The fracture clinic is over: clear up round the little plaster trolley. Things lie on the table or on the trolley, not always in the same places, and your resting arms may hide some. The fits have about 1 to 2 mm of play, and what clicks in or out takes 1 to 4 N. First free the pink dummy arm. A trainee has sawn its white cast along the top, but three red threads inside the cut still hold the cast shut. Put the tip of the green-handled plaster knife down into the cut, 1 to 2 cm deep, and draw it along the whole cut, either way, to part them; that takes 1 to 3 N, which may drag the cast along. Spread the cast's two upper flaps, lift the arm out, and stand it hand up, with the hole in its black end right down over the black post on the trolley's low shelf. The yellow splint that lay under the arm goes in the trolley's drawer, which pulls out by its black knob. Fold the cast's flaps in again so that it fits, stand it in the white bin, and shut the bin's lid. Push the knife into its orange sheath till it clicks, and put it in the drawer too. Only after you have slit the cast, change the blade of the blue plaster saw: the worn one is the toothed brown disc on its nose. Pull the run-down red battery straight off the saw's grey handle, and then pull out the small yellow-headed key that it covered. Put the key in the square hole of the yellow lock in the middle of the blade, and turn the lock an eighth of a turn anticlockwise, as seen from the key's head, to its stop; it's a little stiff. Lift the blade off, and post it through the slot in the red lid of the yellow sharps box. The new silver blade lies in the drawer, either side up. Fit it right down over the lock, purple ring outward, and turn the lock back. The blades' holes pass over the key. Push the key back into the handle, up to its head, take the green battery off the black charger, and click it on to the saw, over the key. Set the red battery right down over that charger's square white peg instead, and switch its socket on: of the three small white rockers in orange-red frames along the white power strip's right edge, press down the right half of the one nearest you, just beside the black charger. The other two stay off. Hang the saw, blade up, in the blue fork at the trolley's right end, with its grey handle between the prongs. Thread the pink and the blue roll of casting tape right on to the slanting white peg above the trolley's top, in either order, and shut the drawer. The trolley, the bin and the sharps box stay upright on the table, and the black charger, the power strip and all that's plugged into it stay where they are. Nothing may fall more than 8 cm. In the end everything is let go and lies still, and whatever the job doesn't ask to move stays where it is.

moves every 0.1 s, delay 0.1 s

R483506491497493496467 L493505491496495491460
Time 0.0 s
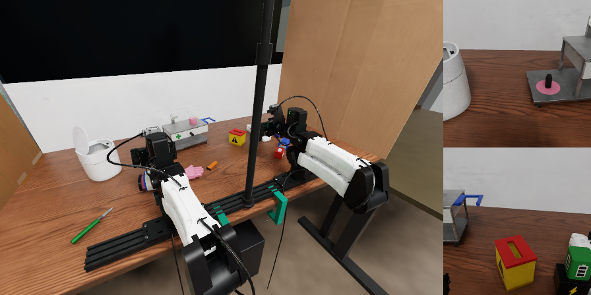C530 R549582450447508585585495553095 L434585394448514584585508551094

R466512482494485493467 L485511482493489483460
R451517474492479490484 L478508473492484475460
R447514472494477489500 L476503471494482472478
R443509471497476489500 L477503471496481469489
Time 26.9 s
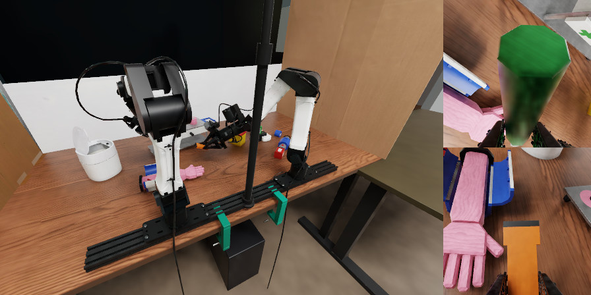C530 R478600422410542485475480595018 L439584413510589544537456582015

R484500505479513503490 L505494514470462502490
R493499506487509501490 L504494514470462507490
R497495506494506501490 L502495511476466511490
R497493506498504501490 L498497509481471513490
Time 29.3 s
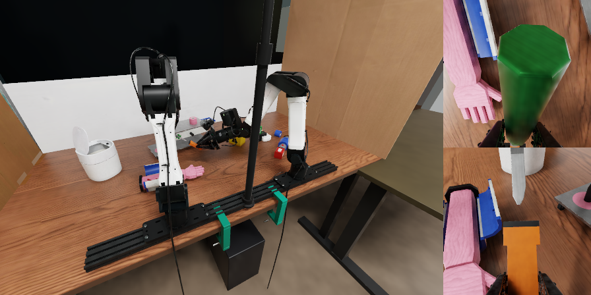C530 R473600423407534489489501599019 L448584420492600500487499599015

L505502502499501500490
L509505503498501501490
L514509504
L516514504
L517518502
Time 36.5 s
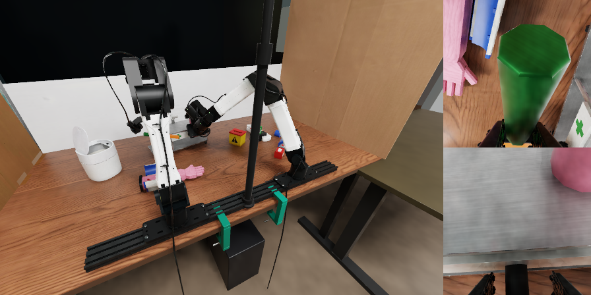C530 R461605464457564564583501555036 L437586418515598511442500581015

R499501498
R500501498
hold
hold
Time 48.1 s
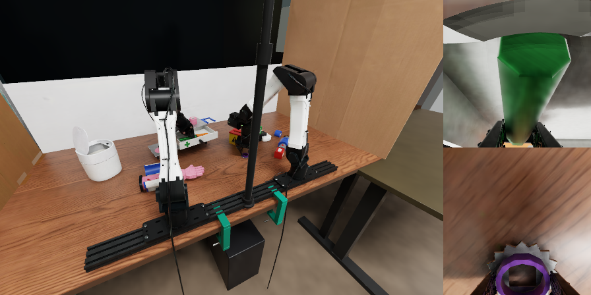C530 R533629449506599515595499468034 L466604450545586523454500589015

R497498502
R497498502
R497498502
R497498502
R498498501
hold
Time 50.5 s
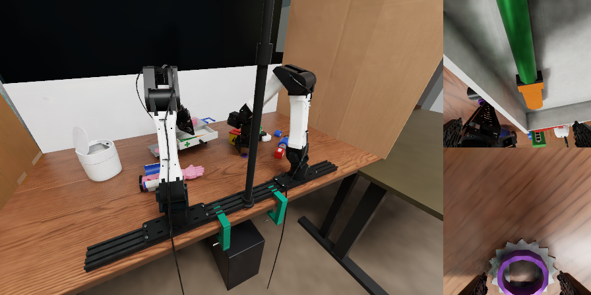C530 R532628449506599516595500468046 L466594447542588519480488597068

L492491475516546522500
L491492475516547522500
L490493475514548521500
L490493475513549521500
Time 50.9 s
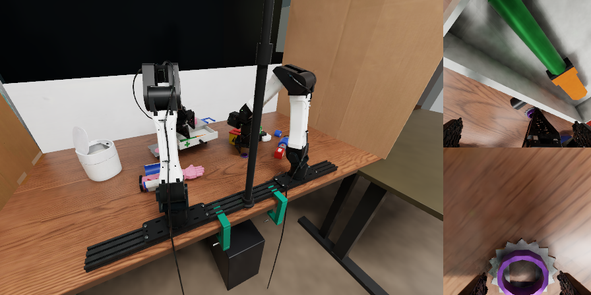C530 R532628449506599516595500468046 L466594439535593514526476594068

L490495476512550520500
L490496475511550519500
R496486504502500502500 L490496475510550518500
R491472509504500504500 L490496476510551518500
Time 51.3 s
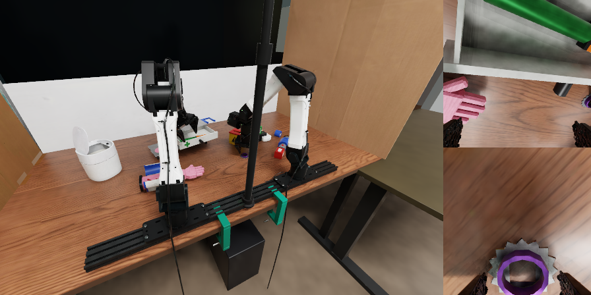C530 R532628449505599516595500468046 L465595431527596508568475569068

R485458504502498503500 L490497476508551517500
R480451499500496502500 L489499476507551517500
R459452499501490505500 L489500477506551516500
R439453501502484510500 L489501478505551516500
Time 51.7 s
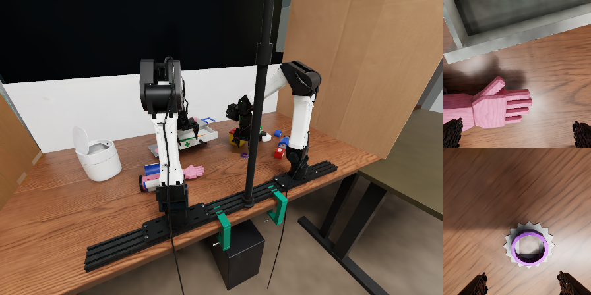C530 R529617449505599516596500470046 L465598423518598502595483527068

R428454502504475515500 L489501480505552515500
R428460500503467516500 L489502480504552514500
R437469496504461515500 L488502480502552514500
R439472496507457516500 L489503480501552513500
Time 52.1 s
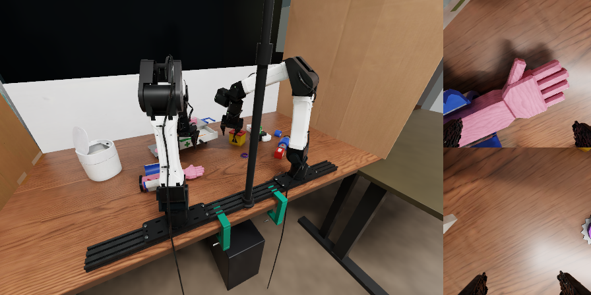C530 R508600451484596523598518494046 L464601415507600496597492479068

R445474494510455515500 L489504481500552513500
R448474492512454515500 L489506481499552512500
R453475493516454515500 L489507481498551511500
R456475494518454515500 L489507480496551511500
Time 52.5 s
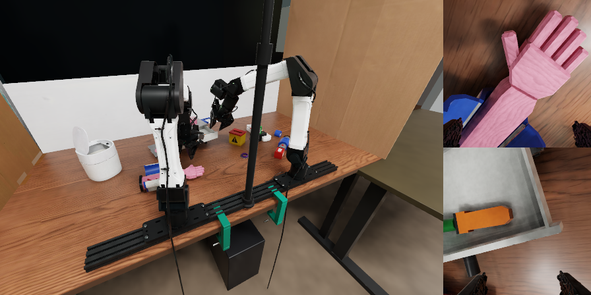C530 R491592453457587523587533536046 L463606407497600493576498435068

R460477492521455514500 L490504485497544510500
R463480491522456514500 L490502489498537509500
R466484490524457513500 L491498496500524506500
R470490489525459512500 L492495500502515505500
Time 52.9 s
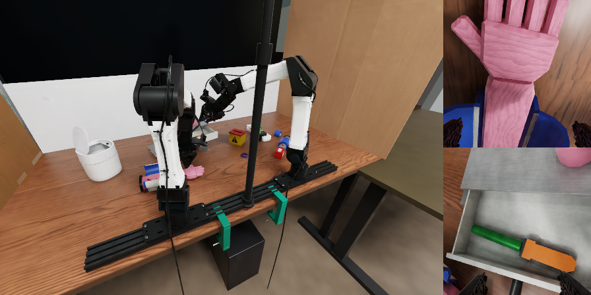C530 R477581453432570521557533576046 L462610401487599490543496410068

R473496490526460511500 L491504502503508504500
R476501491527462511500 L490514502503504503500
R481504492523467508500 L491511499502503503500
R486507492519472506500 L492504499501502503500
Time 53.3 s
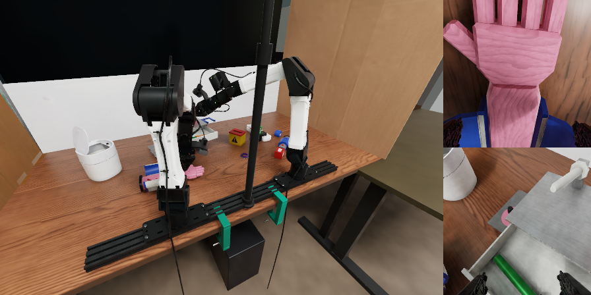C530 R466574452415552512521512597046 L462613401486599493536498407068

R492508493511481503500 L493499500501502503500
R497507496505488502500 L493498502
R499505497502493501500 L493498502
R500506499500495500500 L493497502
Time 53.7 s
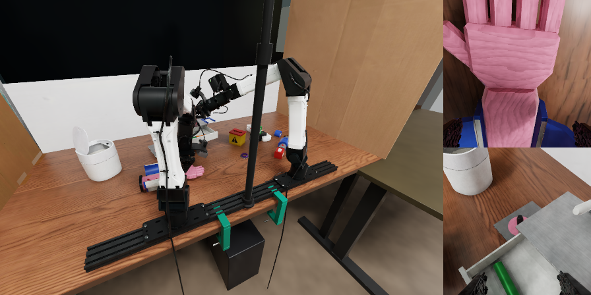C530 R464574450412547504504500600046 L461614400485599493535498406068

R501508500499496499500 L494497501
R501508500498497499500 L496498501
R500507500498498499500 L498498501
R500505500 L499498501
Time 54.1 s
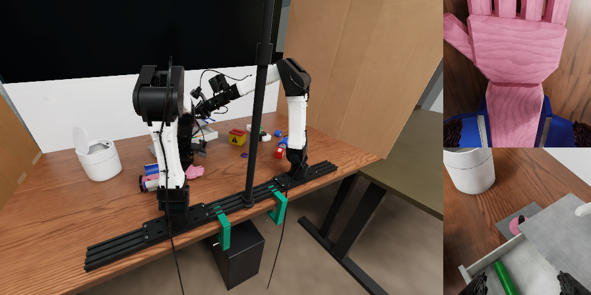C530 R464575450412547502501499600046 L460614400483598493534499406068

R500502500 L499498501
hold
hold
hold
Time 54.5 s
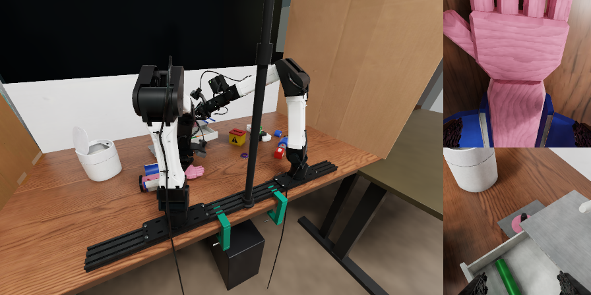C530 R464576450412547500500500600046 L460614400483598494534500406068

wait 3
R499498501
R499498501 L499506500
R499498501 L498513500500499499500
R499498501 L497519498
L498521496
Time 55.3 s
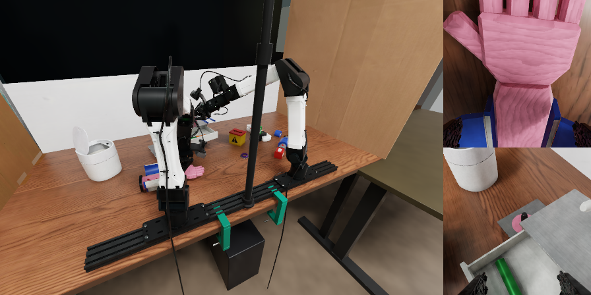C530 R464576450412547500500500600046 L459615402483598497534503406068

L498523494496500500500
L498524493495500500500
L498523492495500500500
L498522493495500500500
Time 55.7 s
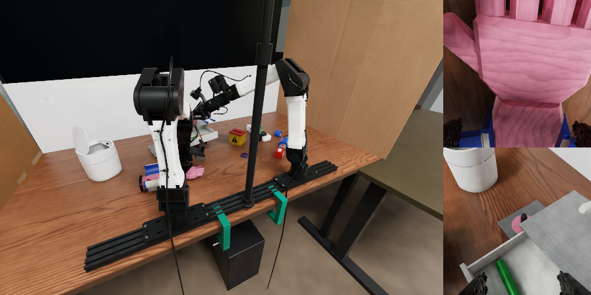C530 R464576450412547500500500600046 L458621402483598498535504406068

L498520493495500499500
L498518493496500499500
L499514493496501499500
L501510494496501500500
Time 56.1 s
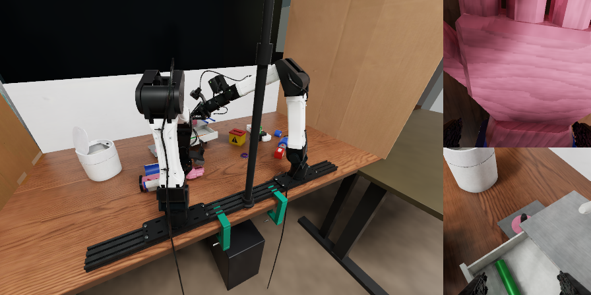C530 R464576450412547500500500600046 L457625401483598497535504406068

L501508495496501500500
L501508495496500500500
L501508495496500500500
L501508495496500499500
L501505496497500499500
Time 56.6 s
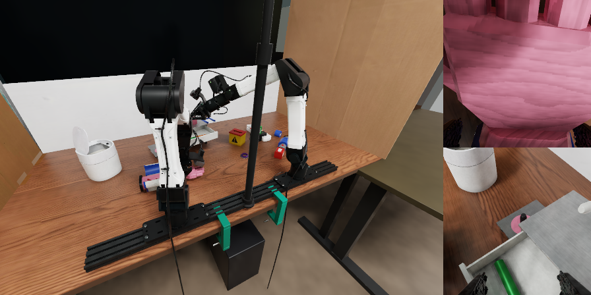C530 R464576450412547500500500600046 L457626401483598496535502406068

L501503498
hold
hold
hold
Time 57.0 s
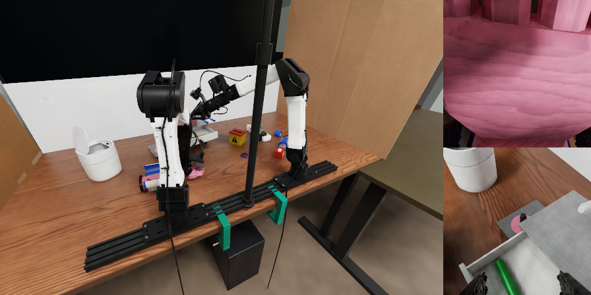C530 R464576450412547500500500600046 L457627400483598494535500406068

hold
hold
L501500500500500500468
L501500500500500500468
L501500500500500500484
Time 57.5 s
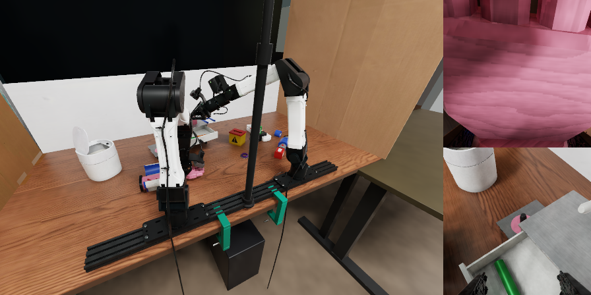C530 R464576450412547500500500600046 L457627400483598494535500406050

L500500500500500500489
L500500500500500500489
L500500500500500500489
L500489507503500500490
L500479514506500501490
L500469515507500501490
L499459515508500501490
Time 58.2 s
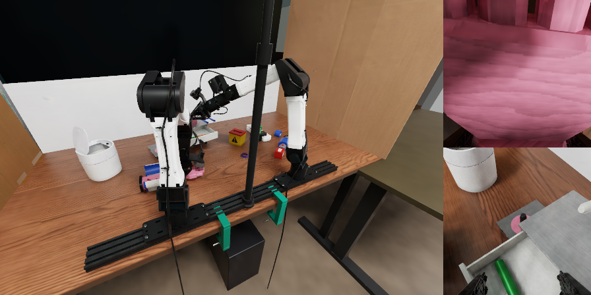C530 R464576450412547500500500600046 L458627399484598492535498406048

L497448516509500502490
L497443516509500502490
L493441519517493503490
L488441521525485504490
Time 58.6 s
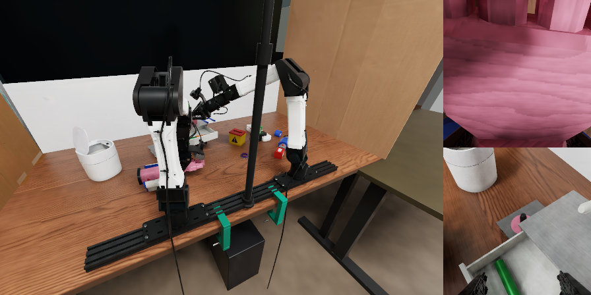C530 R464576450412547500500500600046 L458615400485599493535499406048

L483435521531476504490
L479431520534470504490
L476431523537467503490
L474432524537466502490
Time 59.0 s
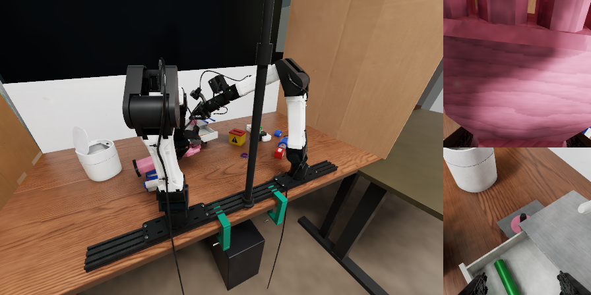C530 R464576450412547500500500600046 L455599404483597516553523418048

L471436528538465500490
L470437531539465499490
L469439531540466497490
L468440531540467496490
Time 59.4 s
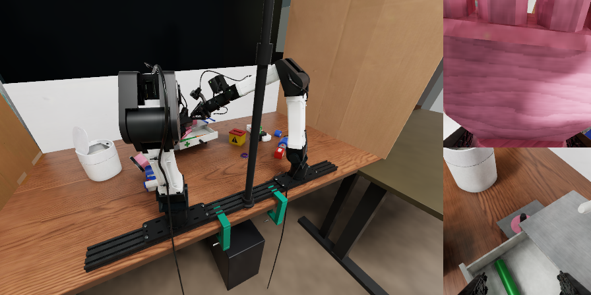C530 R464576450412547500500500600046 L448586413476588542575544451048

L467443532540468495490
L467449532540469493490
L467457533539471491490
L466465532538472489490
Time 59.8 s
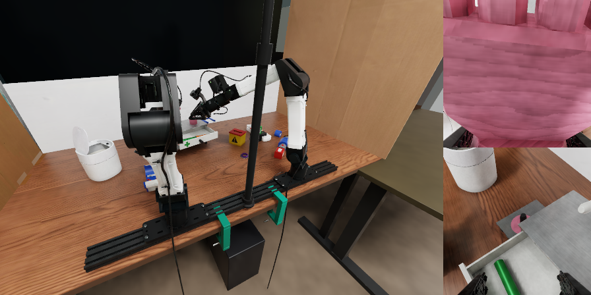C530 R464576450412547500500500600046 L439572426465566566587550496048

L465475535537474486490
L464480537537475485490
L463485541538478484490
L463487544539479484490
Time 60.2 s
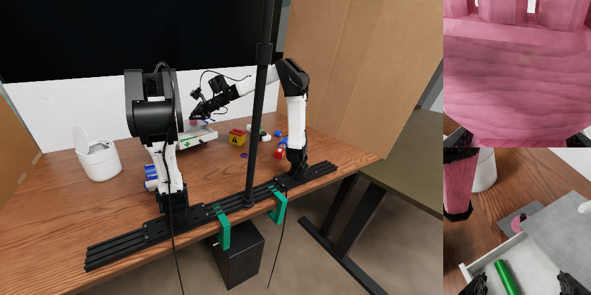C530 R464576450412547500500500600046 L429566442455541579588532534048

L467489536533483485490
L473491527527485487490
L481483513519489492490
L487473505515492496490
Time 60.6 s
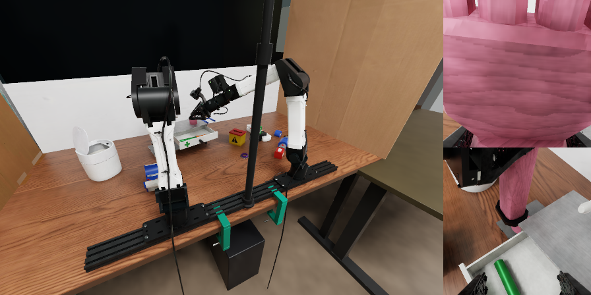C530 R464576450412547500500500600046 L421571455448526581585508552048

L491478501512495499490
L492489502511496501490
L493493500509496501490
L494497498505496500490
